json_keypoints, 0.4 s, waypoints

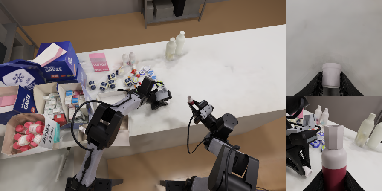R 377 -243 150, 81 58 -12, 59 -77 25, 21. L 431 -137 25, 9 -78 -62, -98 -16 6, 21. Camera 52 -23 878, 44 1 -90, 3 -100 0
{"right": {"points": [280.3, -312.2, 164.7, 365.2, -227.4, 144.9, 389.2, -258.8, 155.3]}, "left": {"points": [420.3, -43.7, 99.3, 410.9, -140.6, 26.2, 451.2, -134.0, 23.7]}}

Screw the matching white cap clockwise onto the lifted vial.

{"right": {"points": [291.0, -241.7, 165.8, 356.8, -141.9, 147.1, 379.9, -160.4, 155.0]}, "left": {"points": [435.3, 2.2, 184.1, 431.7, -98.9, 117.7, 457.1, -86.8, 105.1]}}
